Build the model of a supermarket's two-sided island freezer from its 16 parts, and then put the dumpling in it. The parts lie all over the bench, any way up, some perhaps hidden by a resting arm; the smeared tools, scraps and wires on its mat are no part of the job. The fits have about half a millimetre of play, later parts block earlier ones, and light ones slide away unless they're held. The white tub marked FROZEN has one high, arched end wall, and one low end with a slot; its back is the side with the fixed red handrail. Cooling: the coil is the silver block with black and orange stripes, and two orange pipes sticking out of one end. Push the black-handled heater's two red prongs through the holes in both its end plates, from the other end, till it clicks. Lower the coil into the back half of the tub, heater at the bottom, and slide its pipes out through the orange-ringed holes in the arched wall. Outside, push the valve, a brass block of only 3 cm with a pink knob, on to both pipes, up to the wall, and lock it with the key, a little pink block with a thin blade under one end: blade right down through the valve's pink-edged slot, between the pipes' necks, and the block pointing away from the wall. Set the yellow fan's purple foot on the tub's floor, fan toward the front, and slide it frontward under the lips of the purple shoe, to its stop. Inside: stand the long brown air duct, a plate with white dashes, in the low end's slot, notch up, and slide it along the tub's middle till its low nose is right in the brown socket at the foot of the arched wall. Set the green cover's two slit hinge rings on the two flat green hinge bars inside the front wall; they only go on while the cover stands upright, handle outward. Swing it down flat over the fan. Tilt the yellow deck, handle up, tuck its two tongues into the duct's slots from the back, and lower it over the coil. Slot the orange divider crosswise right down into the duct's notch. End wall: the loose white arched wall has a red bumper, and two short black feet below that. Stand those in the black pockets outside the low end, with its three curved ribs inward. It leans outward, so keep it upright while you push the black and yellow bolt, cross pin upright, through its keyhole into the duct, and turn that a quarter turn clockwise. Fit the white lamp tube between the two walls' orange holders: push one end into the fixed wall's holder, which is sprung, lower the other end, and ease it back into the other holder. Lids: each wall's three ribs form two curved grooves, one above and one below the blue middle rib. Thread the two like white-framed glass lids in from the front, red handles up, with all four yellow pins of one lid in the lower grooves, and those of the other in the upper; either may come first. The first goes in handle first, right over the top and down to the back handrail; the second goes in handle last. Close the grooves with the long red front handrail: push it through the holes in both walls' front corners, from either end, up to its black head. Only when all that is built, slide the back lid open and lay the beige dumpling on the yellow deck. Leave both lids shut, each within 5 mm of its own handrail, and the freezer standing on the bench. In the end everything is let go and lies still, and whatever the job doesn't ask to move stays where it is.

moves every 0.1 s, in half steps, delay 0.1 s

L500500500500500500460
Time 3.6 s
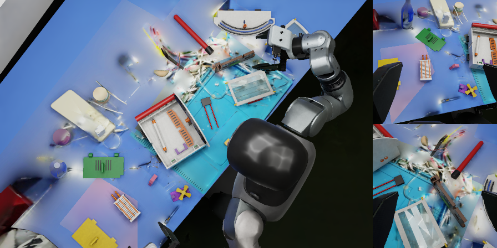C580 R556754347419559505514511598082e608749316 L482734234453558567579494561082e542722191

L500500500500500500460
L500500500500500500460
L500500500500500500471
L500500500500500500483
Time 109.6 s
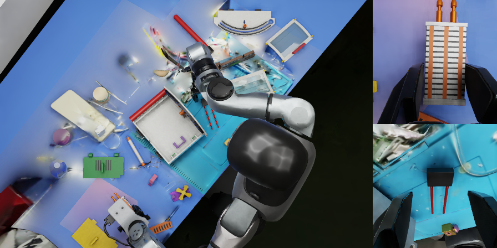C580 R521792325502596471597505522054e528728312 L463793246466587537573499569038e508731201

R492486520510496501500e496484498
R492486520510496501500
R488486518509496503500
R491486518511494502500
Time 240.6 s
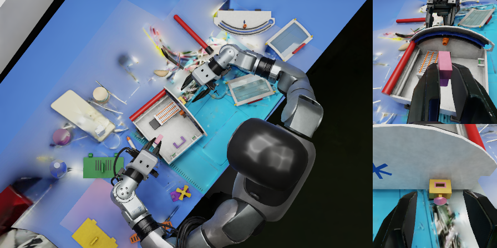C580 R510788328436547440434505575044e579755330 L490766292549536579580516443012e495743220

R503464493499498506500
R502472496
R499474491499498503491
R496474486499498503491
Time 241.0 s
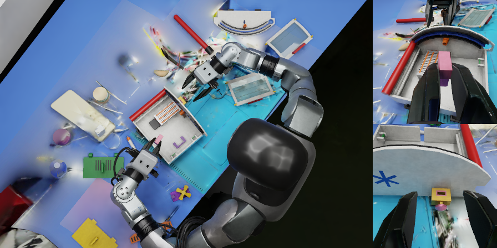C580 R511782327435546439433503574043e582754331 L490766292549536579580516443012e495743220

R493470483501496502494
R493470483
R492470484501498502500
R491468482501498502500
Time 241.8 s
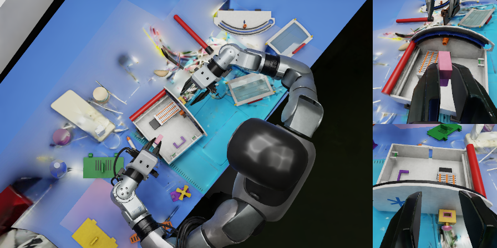C580 R509773321438547437429502571034e581752333 L490766292549536579580516443012e495743220

R488474479504496499500
R489476476503496498500
R487476477
R489478476503496498500
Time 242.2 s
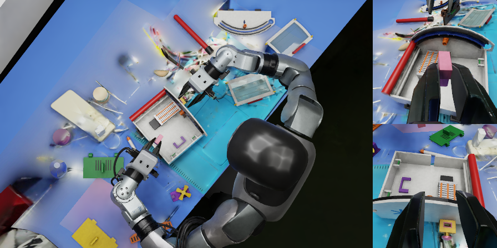C580 R507769318440549437428500569029e579751334 L490766292549536579580516443012e495743220

R490478478
R492484484503498498500
R491486482505498497500
R488486479507498496500
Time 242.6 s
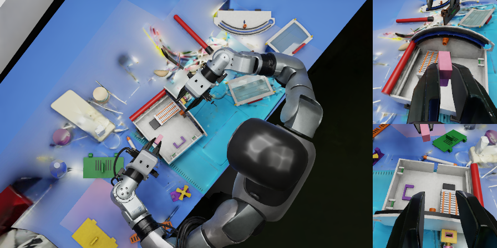C580 R506765314442551436426500568029e576749336 L490766292549536579580516443012e495743220

R486484476508496494500
R485486474508496494500
R485488474508496494500
R487488473507498496500
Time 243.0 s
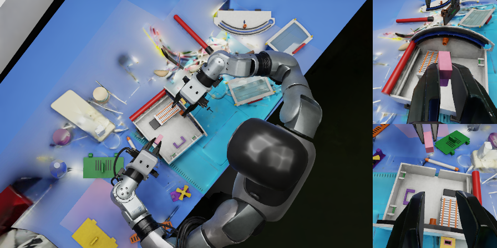C580 R503762310445556438424498565029e571747337 L490766292549536579580516443012e495743220

R486488476507498496500
R491492482
R490496485507498496500
R489498483509498496500
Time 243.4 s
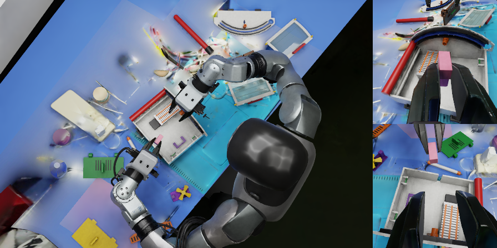C580 R501760306448560439423497564029e565745338 L490766292549536579580516443012e495743220

R485498481512498497500
R486502483512498497500
R487502487509500496500
R486500490511500498500
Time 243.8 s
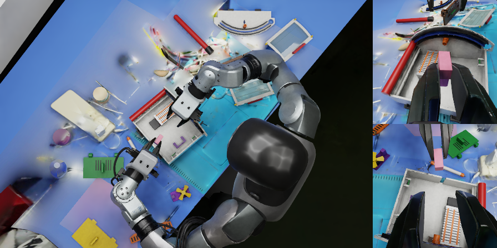C580 R500760302451565441421496561029e560743338 L490766292549536579580516443012e495743220

R486500493509500499500
R487498494509500499500
R489498498507502500500
R488500501507502500500
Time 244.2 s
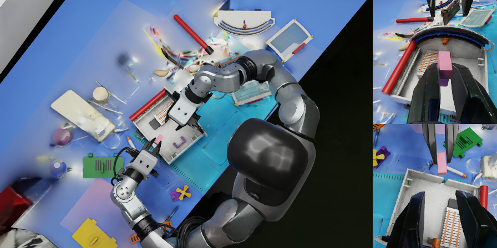C580 R499760300454568443420495559029e557742337 L490766292549536579580516443012e495743220

R487502499508502502500
R487502499508502502500
R487502499508502502500
R486500500508502502500
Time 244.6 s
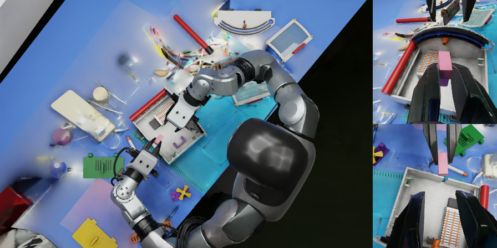C580 R498761299455571446419494559029e555741337 L490766292549536579580516443012e495743220

R486500500508500502500
R486502500508502502500
R487502499508502502500
R487502499508502502500
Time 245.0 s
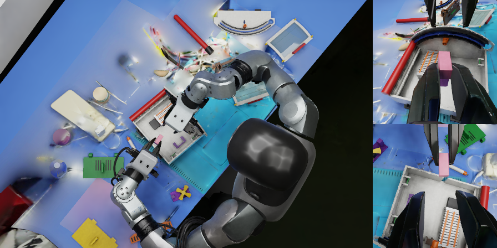C580 R498762299456573448419493558029e553740336 L490766292549536579580516443012e495743220

R487500502510500501500
R486500500510500501500
R486500500508502502500
R490500499504502502500
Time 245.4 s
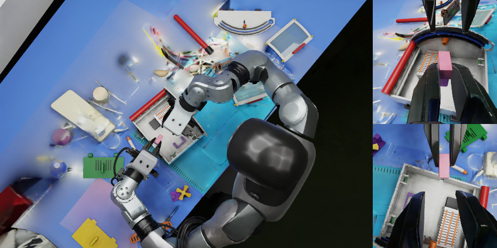C580 R497763298458577451418491557029e550739335 L490766292549536579580516443012e495743220

R491496504503502505500
R489494505503502505500
R491494504
R491492504
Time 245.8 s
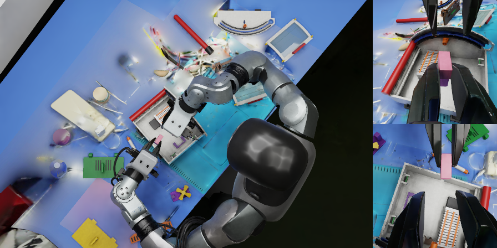C580 R497764297459577452418491556029e550739335 L490766292549536579580516443012e495743220

R489492505
R491492504
R491492504
R491492504
R489492505
R489492505
R489492505
R491492504
R492494503
R494496502501502502500
R497498502
R497498502
R496496501
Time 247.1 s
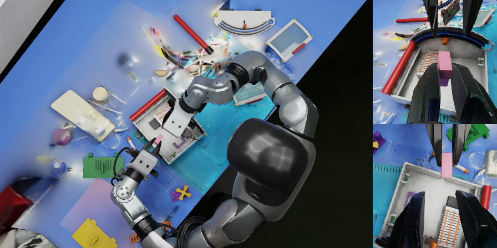C580 R497764297459578452418491557029e550739335 L490766292549536579580516443012e495743220

R494496502
R494496502
R494496502
R494496502
R494494502
R492494503
R492494503
R492494503
R492494503
R494494502
R494494502
R494494502
R494494502
R494494502
R494496502
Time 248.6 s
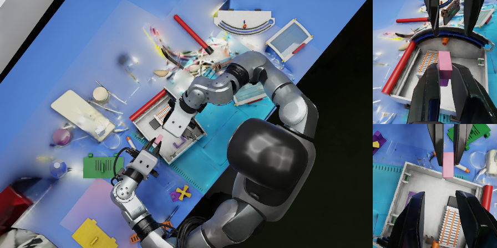C580 R497764297459578452418491557029e550739335 L490766292549536579580516443012e495743220

R496496501
R496496501
R497498502
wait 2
R493502500
R489506498
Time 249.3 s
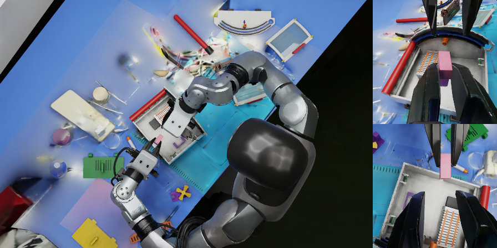C580 R496764298458577453418490557029e550739335 L490766292549536579580516443012e495743220

R488508496
R488508496
R489508498
R489506498503502501500
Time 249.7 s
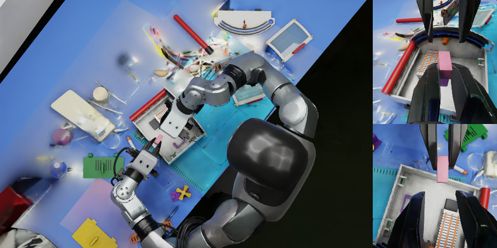C580 R495765297458577453419491557029e549740334 L490766292549536579580516443012e495743220

R492504498
R496506498
R496506498
R495508496
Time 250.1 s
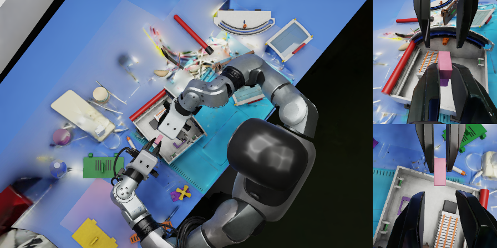C580 R493766297457577454419490558029e548740333 L490766292549536579580516443012e495743220

R495510496
R495508496
R497508495
R497510495
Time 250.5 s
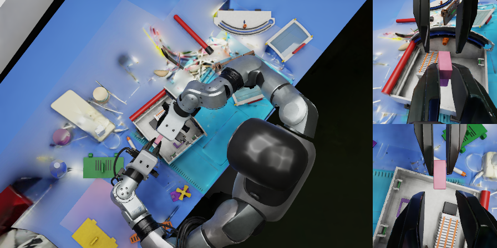C580 R493767296457578454419490558029e547741333 L490766292549536579580516443012e495743220

R497510495
R495510496
R495510496
R498508497
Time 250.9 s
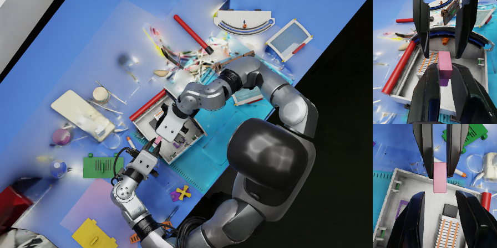C580 R492768295457578454419489558029e547741332 L490766292549536579580516443012e495743220

R501506497
R502504499
hold
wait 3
R501502497500500500472
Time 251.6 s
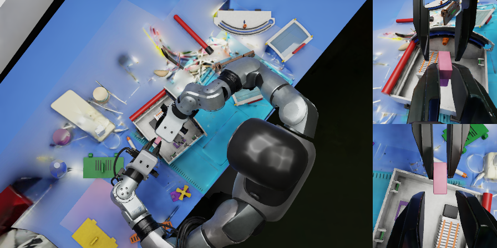C580 R492769295457578454419490558029e547741332 L490766292549536579580516443012e495743220

R499500498500500500472
R500500500500500500486
R500500500500500500490
R500500500500500500491
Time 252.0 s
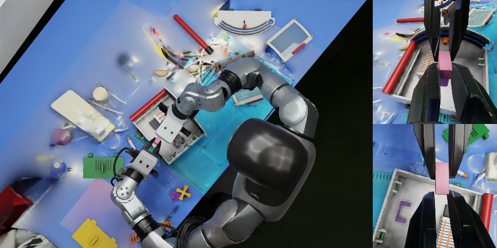C580 R492769295457578454419490558011e547742332 L490766292549536579581516443012e495743220

R500500500500500500491
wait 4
L502500499500500500524
L500500500500500500524
L498500501500498500518
hold
hold
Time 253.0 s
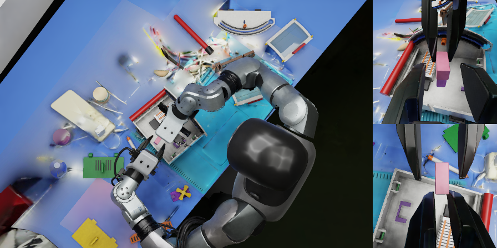C580 R492769295457578454419490558011e547742332 L491766291550536579580516442035e495743219

hold
hold
L492496491
L489492483
L488490482
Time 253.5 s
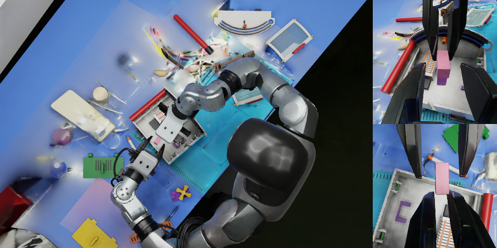C580 R492769295457578454419490558011e547742332 L490766291549537579581515443035e495743219

L491492489
L493492490
L492492488
L491490487
